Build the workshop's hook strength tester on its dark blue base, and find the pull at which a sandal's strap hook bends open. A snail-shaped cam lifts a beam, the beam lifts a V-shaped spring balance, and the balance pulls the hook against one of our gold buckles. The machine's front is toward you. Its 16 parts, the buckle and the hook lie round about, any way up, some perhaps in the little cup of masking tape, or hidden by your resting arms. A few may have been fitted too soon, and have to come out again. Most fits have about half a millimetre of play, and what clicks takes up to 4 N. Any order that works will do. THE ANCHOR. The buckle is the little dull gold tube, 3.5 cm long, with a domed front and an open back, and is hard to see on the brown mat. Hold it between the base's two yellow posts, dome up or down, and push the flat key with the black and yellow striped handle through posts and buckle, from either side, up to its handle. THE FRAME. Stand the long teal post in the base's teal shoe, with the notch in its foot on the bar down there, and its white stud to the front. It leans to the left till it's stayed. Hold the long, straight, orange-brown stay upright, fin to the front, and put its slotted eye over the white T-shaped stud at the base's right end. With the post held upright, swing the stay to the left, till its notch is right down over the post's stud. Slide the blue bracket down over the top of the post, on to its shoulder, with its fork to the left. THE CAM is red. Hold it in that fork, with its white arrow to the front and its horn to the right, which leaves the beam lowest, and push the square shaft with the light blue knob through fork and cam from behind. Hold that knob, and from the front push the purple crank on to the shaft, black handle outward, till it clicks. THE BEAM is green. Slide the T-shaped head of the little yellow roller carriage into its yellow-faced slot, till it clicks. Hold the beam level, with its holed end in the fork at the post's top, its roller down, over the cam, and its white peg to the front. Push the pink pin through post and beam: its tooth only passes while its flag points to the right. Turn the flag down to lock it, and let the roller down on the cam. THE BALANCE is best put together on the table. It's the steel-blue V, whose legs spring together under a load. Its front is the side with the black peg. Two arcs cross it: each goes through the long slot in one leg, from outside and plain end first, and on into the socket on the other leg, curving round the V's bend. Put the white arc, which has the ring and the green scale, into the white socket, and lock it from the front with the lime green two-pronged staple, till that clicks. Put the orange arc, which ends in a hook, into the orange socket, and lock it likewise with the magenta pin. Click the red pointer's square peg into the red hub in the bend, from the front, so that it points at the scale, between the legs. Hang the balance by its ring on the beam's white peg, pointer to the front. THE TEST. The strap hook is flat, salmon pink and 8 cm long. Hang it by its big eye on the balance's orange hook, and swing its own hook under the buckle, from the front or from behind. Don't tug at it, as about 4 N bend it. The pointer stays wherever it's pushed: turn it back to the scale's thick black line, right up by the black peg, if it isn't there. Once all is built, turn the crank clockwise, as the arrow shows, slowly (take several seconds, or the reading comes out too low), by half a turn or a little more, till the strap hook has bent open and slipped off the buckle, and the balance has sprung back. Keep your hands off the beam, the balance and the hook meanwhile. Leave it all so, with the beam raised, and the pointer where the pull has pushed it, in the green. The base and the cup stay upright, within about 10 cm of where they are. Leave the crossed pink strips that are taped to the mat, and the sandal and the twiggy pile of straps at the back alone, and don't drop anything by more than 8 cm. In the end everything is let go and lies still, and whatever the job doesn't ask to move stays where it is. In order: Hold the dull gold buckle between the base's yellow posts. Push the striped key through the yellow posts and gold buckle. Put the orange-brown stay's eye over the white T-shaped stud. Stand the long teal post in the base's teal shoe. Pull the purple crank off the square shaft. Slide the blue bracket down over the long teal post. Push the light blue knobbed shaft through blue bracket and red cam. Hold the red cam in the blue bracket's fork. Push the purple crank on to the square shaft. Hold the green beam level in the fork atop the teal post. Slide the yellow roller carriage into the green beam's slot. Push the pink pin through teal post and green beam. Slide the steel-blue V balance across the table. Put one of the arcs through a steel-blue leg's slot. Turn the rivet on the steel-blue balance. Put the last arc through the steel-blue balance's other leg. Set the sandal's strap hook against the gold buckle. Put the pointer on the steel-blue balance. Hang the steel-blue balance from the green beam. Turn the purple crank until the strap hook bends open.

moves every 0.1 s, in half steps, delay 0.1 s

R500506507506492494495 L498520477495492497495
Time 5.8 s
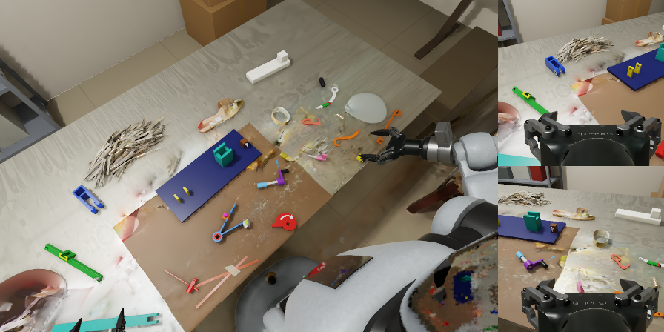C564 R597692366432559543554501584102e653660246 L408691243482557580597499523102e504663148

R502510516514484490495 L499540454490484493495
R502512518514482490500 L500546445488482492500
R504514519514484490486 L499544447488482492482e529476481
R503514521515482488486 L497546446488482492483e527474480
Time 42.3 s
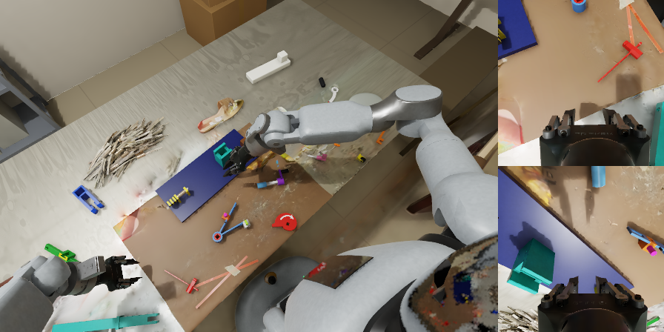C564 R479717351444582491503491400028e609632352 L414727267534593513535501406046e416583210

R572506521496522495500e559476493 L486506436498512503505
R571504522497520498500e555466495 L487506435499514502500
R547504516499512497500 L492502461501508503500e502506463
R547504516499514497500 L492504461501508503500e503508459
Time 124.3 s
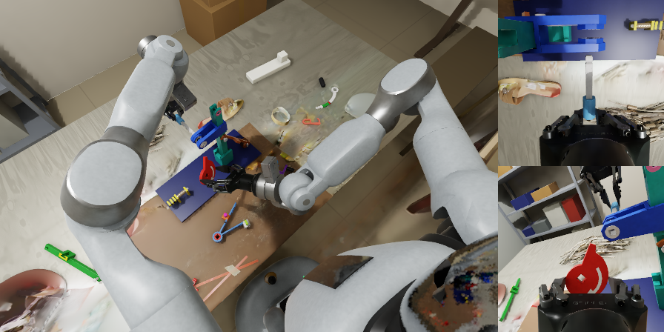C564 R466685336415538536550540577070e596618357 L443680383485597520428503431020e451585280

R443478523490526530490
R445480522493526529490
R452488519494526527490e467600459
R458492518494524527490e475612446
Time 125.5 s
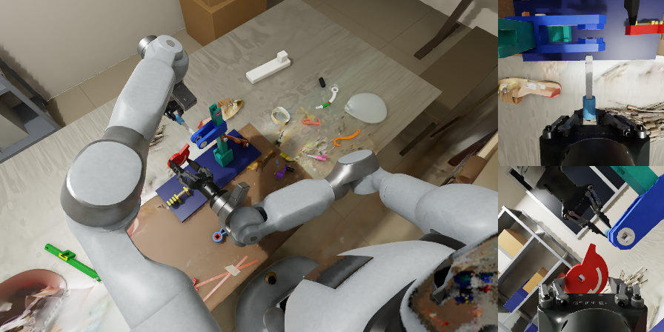C564 R445678346428503570549573547070e583669327 L443680383485597520428503431020e451585280

R510504514
R506502509498502503490
R505500510e517526463
R507502512e520534451
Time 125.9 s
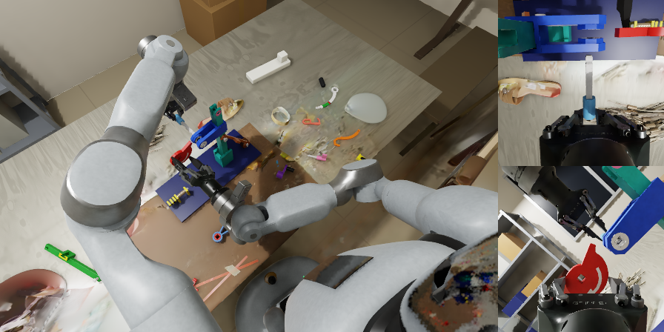C564 R447678348429502571548574546070e586673322 L443680383485597520428503431020e451585280

R507506507
R503502502
hold
hold
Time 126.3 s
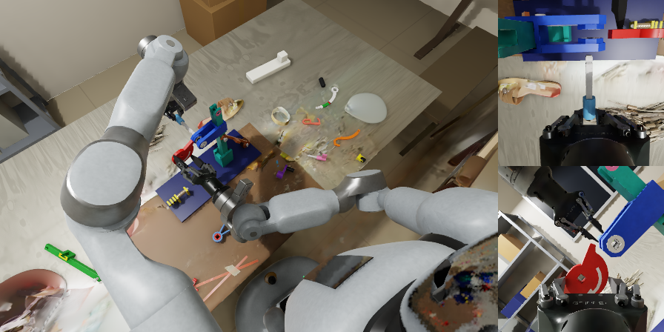C564 R448679349430503571549575545070e589677316 L443680383485597520428503431020e451585280

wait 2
R503498502
R506498506
R509500508e518518469
R511500509e520522461
R513504509
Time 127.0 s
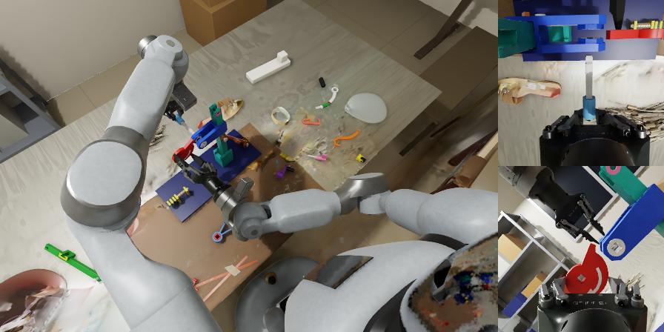C564 R449679350429502571548574546070e591678314 L443680383485597520428503431020e451585280

R509500508497498501490
R507500504e513510480
R505500503e510514470
R504504500
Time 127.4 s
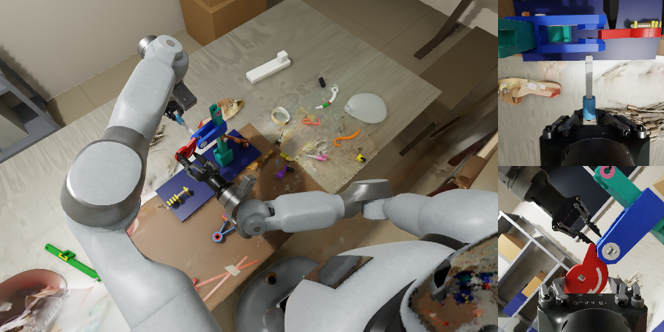C564 R450679351429503570548575546070e594680310 L443680383485597520428503431020e451585280

hold
hold
R501502503e500508481
R501500503e501510479
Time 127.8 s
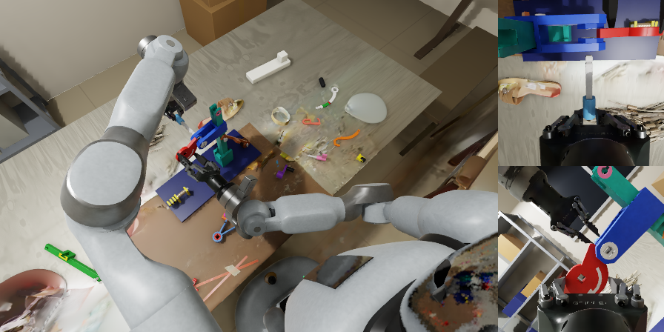C564 R450679351429503570548575545070e594682308 L443680383485597520428503431020e451585280

hold
hold
R500498500
R502498504
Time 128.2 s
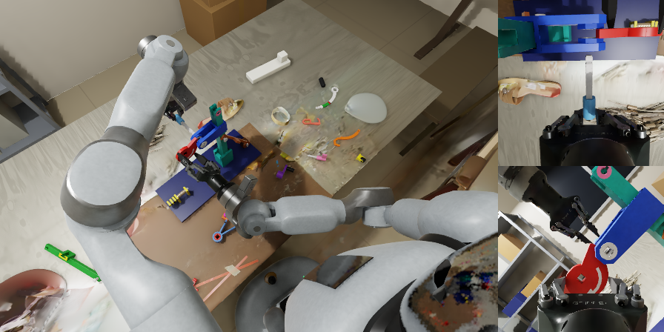C564 R451679351429503570548575545070e595683306 L443680383485597520428503431020e451585280

R504498505
R506500506e506506487
R506500506e505506484
R507502504
R507500504
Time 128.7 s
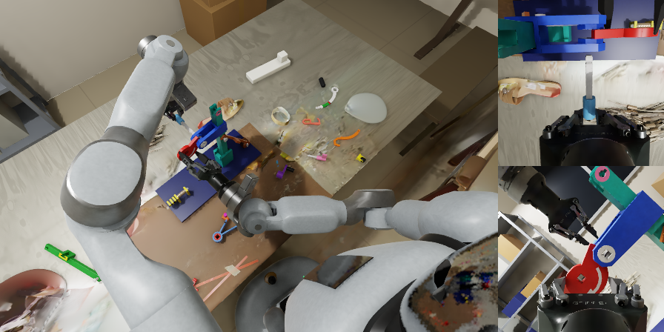C564 R451679352429503570548575545070e596683304 L443680383485597520428503431020e451585280

R505500503
hold
hold
hold
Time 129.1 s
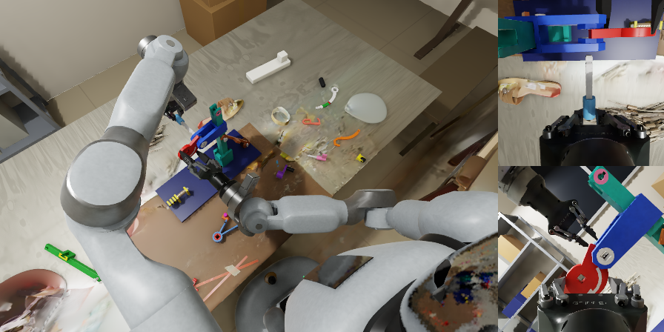C564 R452679353429503570548575545070e596683304 L443680383485597520428503431020e451585280

R507500507
R515500514
R519500519
R519500519
R519498519
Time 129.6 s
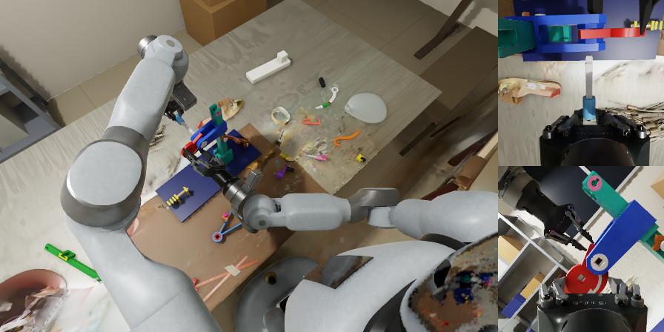C564 R455679355429503570548575545070e599683305 L443680383485597520428503431020e451585280

R519498519e518502490
R512498510e511504486
R512502510501502498490
R511500509
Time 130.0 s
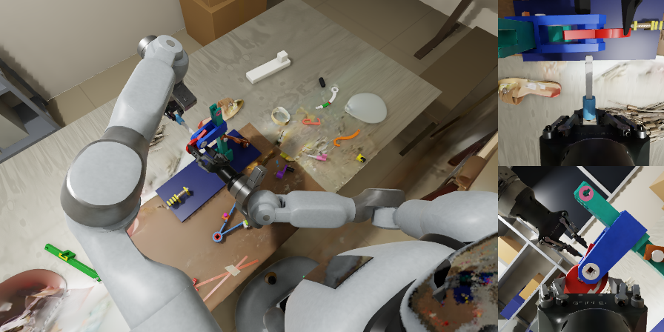C564 R458679358429503570548575545070e602683305 L443680383485597520428503431020e451585280

R513500513
R507500507
R506500506
R506500506
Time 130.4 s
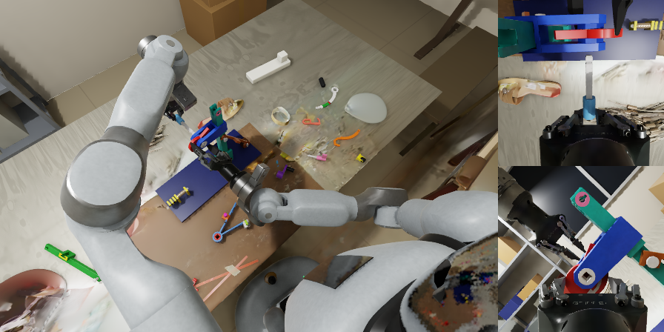C564 R459679360429503571549575545070e604682305 L443680383485597520428503431020e451585280

R509500508e511502490
R509498508e509504489
R509500508
R504498505
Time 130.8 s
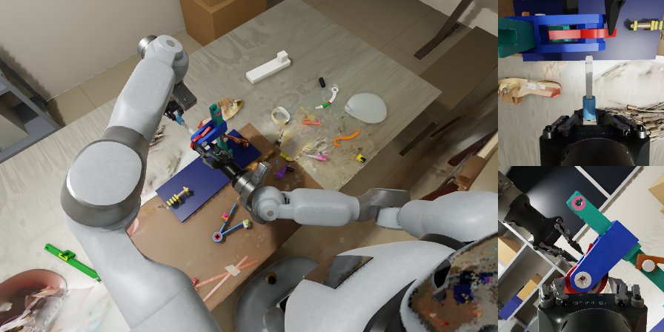C564 R461679362429503571549575545070e605682304 L443680383485597520428503431020e451585280

hold
hold
hold
hold
R500502500
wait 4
L500498496
L500498493503498499490
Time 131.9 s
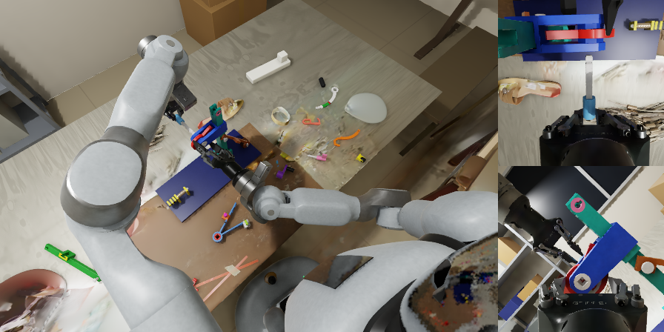C564 R461679362429503570549575546070e605682304 L443680383485597520428503430020e450585280

L503498492
L508500491
L513500491e485508490
L512500493e485512490
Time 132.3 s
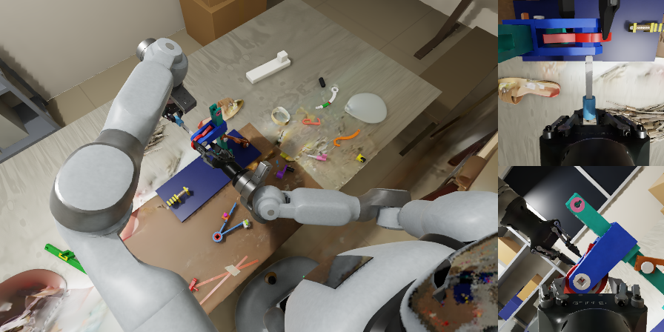C564 R461679362429503570549575546070e605682304 L442679381484597521429503430020e448584278

L515502491
L514502490
L510502492
L509502494
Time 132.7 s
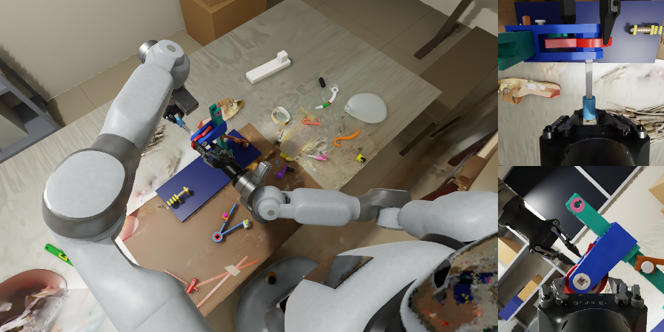C564 R461679362429503570548575546070e605682304 L444679380484596521429504429020e446586276

L508502495
L504500498
hold
hold
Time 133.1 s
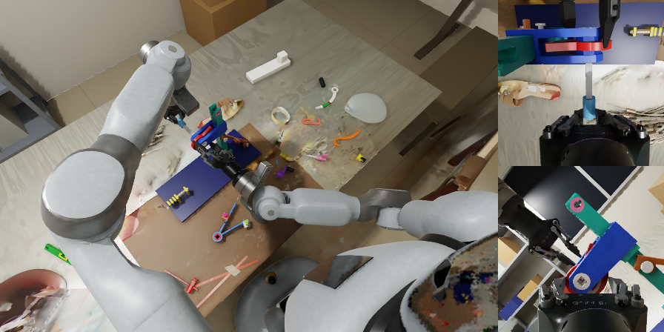C564 R461679362429503570549575546070e605682304 L444679380485597521429504430020e446585276

L506500494
L509500489498498499490
L510500488
L506500494
L506500494
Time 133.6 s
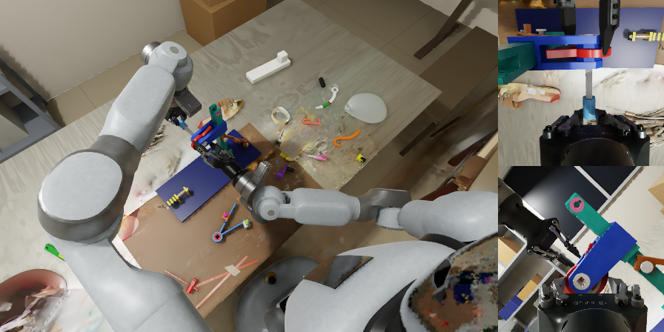C564 R461679362429503571549575545070e605682304 L446679378485597520430504429020e445585276

L507500493498500499490e494512498
L508500491e494512498
L511502490
L511504490
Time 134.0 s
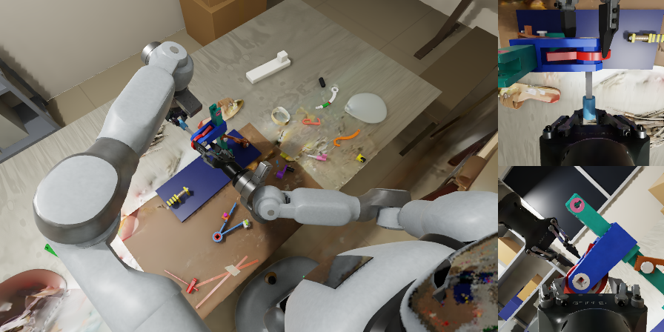C564 R461679362429503571549575546070e605682304 L447679377485597520430504429020e444586275

L507504493
hold
hold
hold
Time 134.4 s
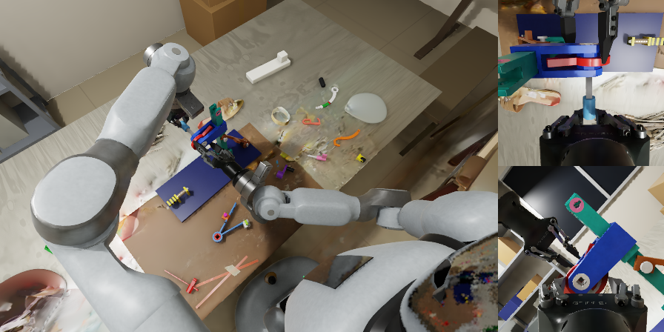C564 R461679362429503571549575545070e605682304 L448679376485597519429503429020e444586275

L502502497498500499490
L505502496
L506500494497500498490
L507500493
L506500494498500499490
L506500494
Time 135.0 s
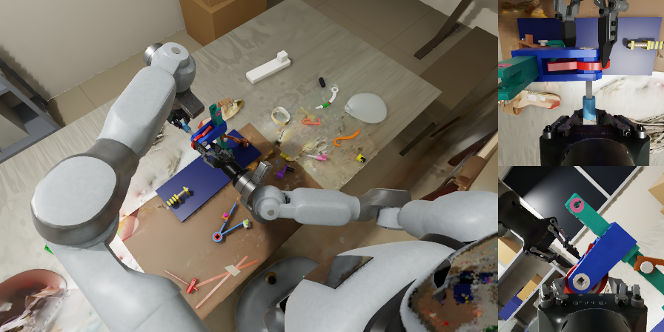C564 R461679362429503571549575545070e605682304 L449679375487598518430503429020e444586275

L506500494497500498490
L507498493
L504498498
hold
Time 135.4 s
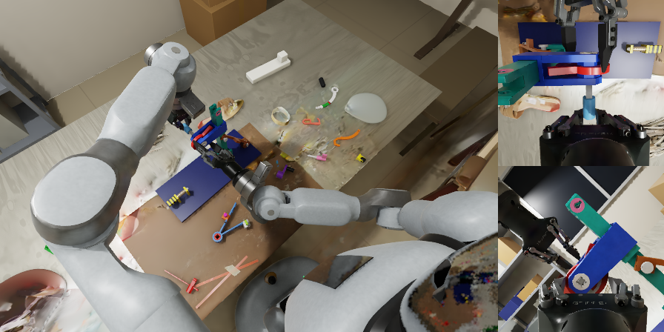C564 R461679362429503571549575546070e605682304 L450679374488598516430503429020e444586274

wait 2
L507498493
L513498487
L512500489
L516502486497504498490
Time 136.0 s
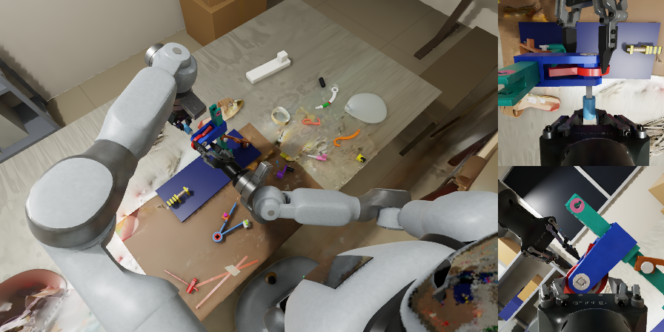C564 R461679362429503571548575546070e605682304 L450679373487598517430503428020e443585274

L518504483495504497490
L521504482
L520506484
R500502504 L524506482
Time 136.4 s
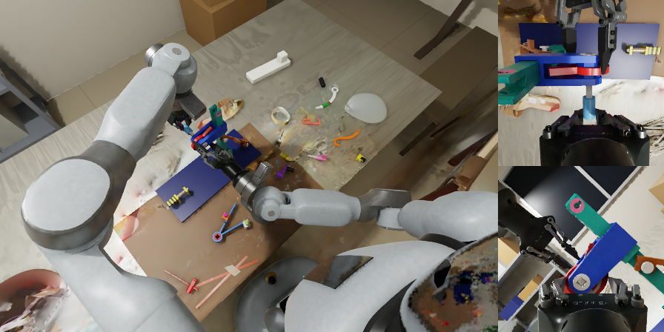C564 R461679361429503570548575546070e605682304 L451678373487598517430503428020e443585273

R500502504 L526506479494502498490
R500502504 L530506476494504498490
R501502506 L532506476494506498490
R500502507 L533506478493506496490
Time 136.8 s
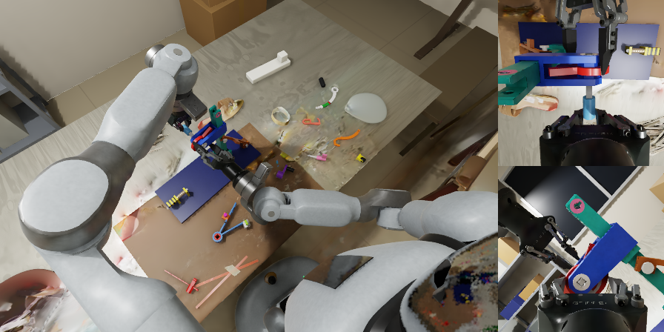C564 R461678361429503570548575546070e605682304 L450678372486598517431502427020e442584273

R501502510 L534508481493506496490
R502504511 L534508484493506496490
R502504511 L534508484495506497490
R502502511 L534508484496506495490
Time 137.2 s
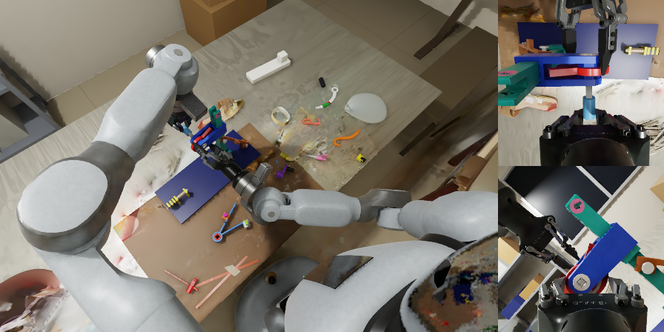C564 R461678360429503570548575546070e605682304 L450678371485598516431502427020e442584272

R502502511 L533508486494506494490
R502504511 L533508486493506496490
R502504511 L533508486493506496490
R502502511 L533508486494506494490
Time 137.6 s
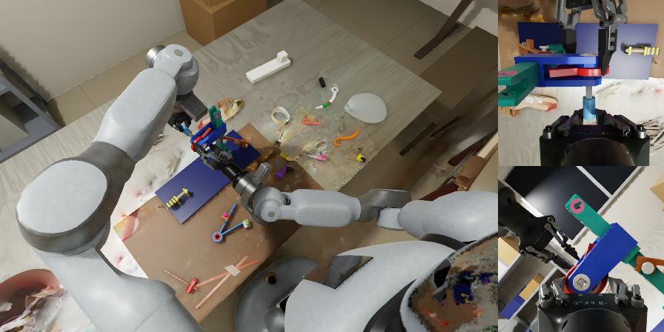C564 R461678360429503570548575546070e605682304 L450678371485598516431502427020e442584272

R502502511 L533508486494506494490
R502504511 L533508486496506495490
R502504511 L532508487496506495490
R502502511 L532508487493506496490
R502502511 L532508487493506496490
R502504511 L532508487496506495490
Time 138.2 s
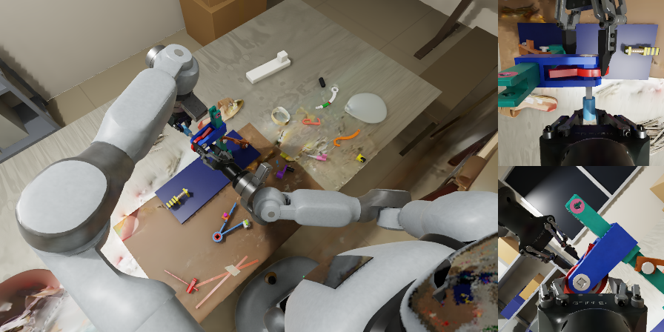C564 R461678360429503570548575546070e605682304 L450678371485598516431502427020e442584272

R502504511 L532508487496506495490
R502502511 L532508487496506495490
R502502511 L530508486493506496490
R502504511 L532508487493506496490
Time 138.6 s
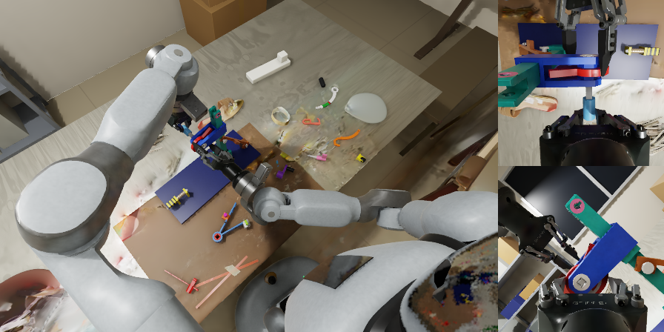C564 R461678360429503570548575546070e605682304 L450678371486598517431502427020e442584272

R502504511 L526506488493506496490
R502502511 L520506491493504496490
R502502511 L516504494493504496490
R502504511 L510504495493504496490
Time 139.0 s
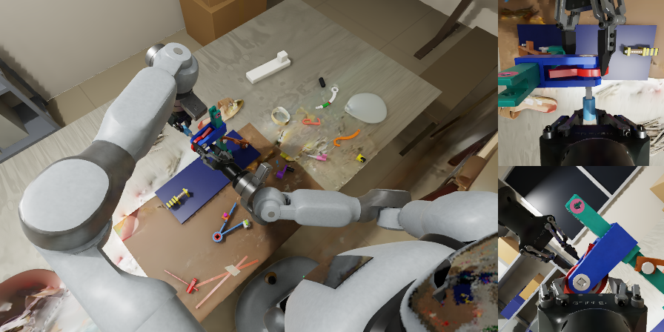C564 R461678360429503570548575546070e605682304 L450678371486598515431501428020e443584273

R502504511 L506502499495504497490
R502504511 L501502498
R502504511 L497500501497500501490
R503502509 L494500501503498495490e494492491
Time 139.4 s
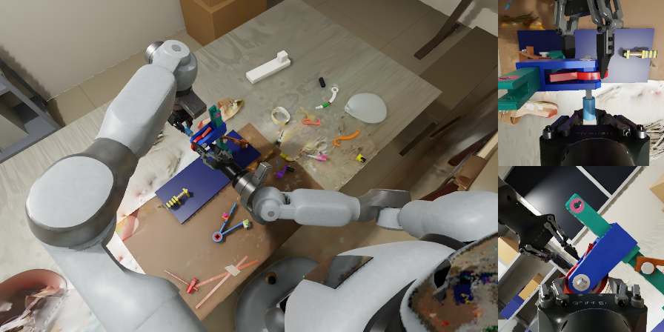C564 R461679361429503570548575546070e605682304 L452678370488599513429500429020e443584274

R505502508 L497502501509500489490
R502500504 L497502498502500497490
L498502496491500511490
L497500498486500515490
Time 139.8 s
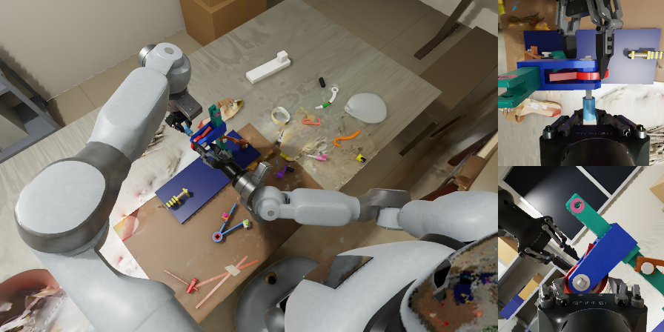C564 R461679361429503570548575546070e605682304 L452678371491599514430504429020e443584273

R502500501 L496500500486500515490
L494500498498498503490
R500502500 L494498498509500494490
R500502500 L495498497513500487490
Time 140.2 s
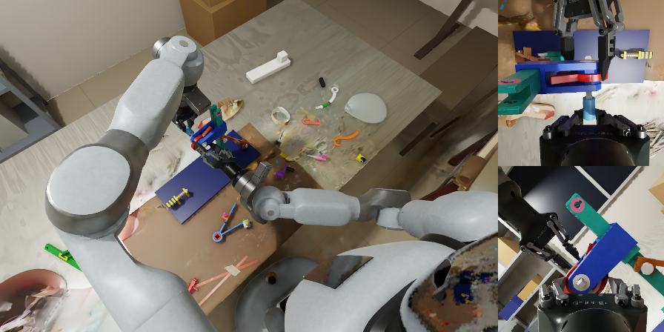C564 R461679362429503570548575546070e605682304 L452678371486599510429497429020e447584277

R502502501 L495498497512500489490
L496498495501500498490
R502500501 L499500494491500511490
L499500497492500509490
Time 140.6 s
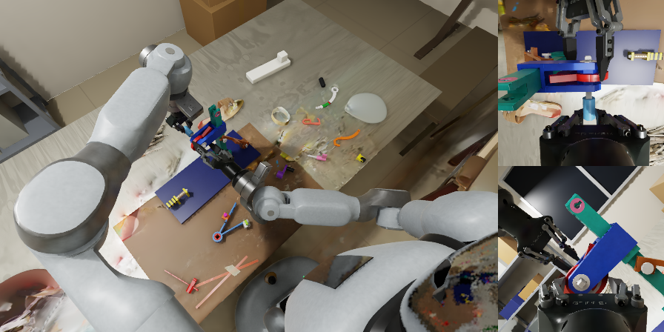C564 R461679361429503570548575546070e605682304 L452678370491599514430504429020e442584272

L496500500
L494500498
L494500498
L494500498
L494500498
L494500498
L494500498
L494500498
L494500498
L496500500
L496500500
L496500500
L496500500
L496500500
L496500500
L496500500
L499500497
L502500494
L505500492
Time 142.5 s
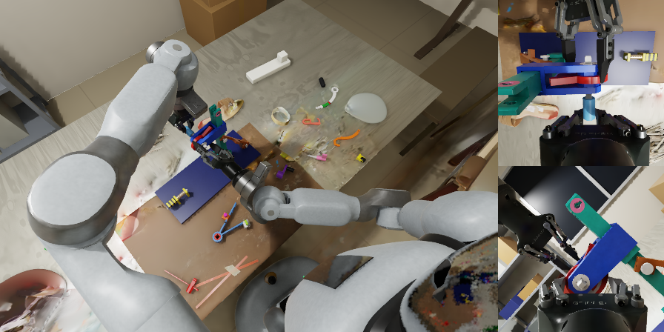C564 R461679362429503570548575546070e605682304 L453678370489599512430501429020e444583274

L508502491
L513502491
R502502504 L515502491
R501502506 L518502490
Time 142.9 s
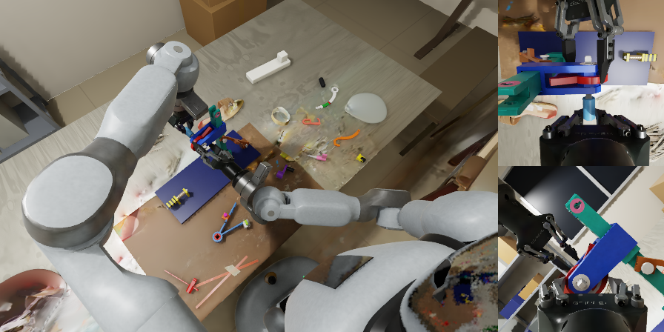C564 R461679361429503570548575546070e605682304 L452678369488598512430501428020e444583273

R501502506 L521504490501504498490
R501502506 L520504491
R501502506 L520504491
R502502508 L520504491
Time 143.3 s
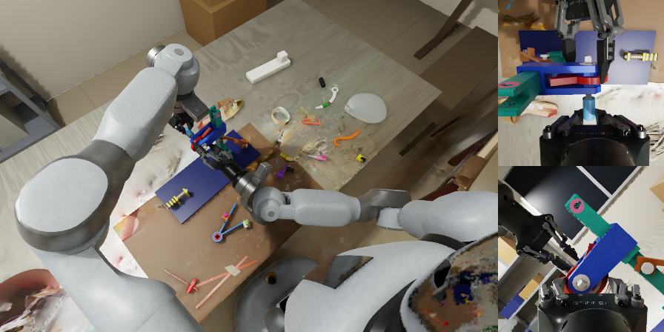C564 R461679361429503570548575546070e605682304 L453678369488598514430502428020e443582272

R502502508 L520504491
R502502508 L520504491
R502502508 L520504491
R502502508 L519504493
R502502508 L519504493
R502502508 L520504491
R502502508 L520504491
R502502508 L519504493
R502502508 L519504493
R502502508 L520504491
R500500507 L520504491
R501500506 L519504493
R501500506 L519504493
R500500507 L520504491
R500500507 L519504493
R500500507 L519504493
R501500506 L517504492
R501500506 L517504492
R500500507 L519504493
R500500507 L517504492
R501500506 L517504492
R501500506 L516504494
R500500507 L516504494
R500500507 L516504494
R501500506 L515502495
R501500506 L515502495
R501500506 L515502495
R501500506 L512502496
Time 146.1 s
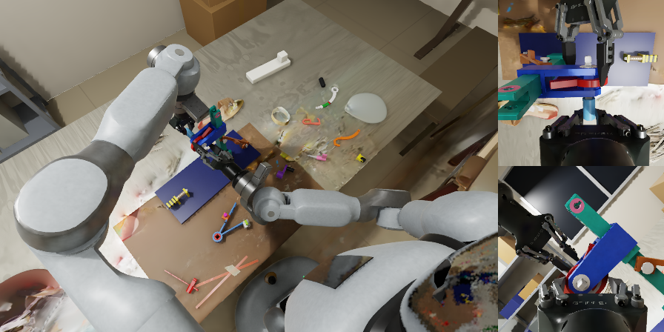C564 R461679361429503570548575546070e605682304 L453678368488598514430502429020e443582272

R501500506 L512502496
R501500506 L514502497
R501500506 L514502497
R501500506 L512502496
R501500506 L512502496
R501500506 L514502497
R501500506 L514502497
R501500506 L512502496
R501500506 L508502498
R501500506 L504500500497502498490
R500502507 L502500501
R500504507 L498498503499500497490
R503502507 L499500502505500492490
R503500507 L500502500510500488490
